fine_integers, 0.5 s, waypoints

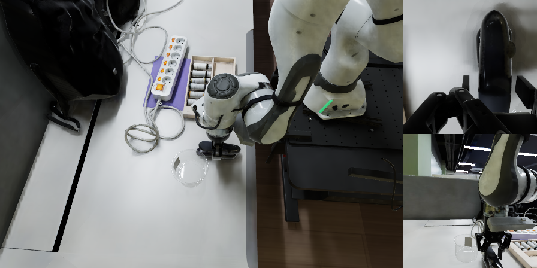R 363 209 43, -1 -1 -100, -1 100 -1, 59. Camera 383 585 875, 4 -45 -89, -100 -7 -1
36320,20900,4310,117,-31359,171,5860

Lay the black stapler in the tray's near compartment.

36764,21004,3548,17,-31436,15,5820
